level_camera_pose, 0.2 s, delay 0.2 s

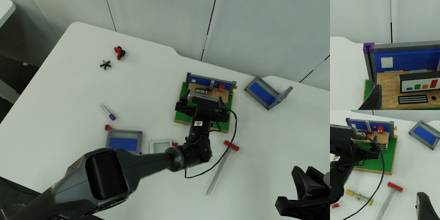R 253 399 46, 0 65 76, 100 4 -3, 20. L 126 626 319, 21 35 91, 97 4 -24, 98. Camera 733, 0 92 40, 100 0 0
R563600261500565576600504497020 L531656330521535591597504476098

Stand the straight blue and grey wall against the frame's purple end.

L532656330543543579584514447098
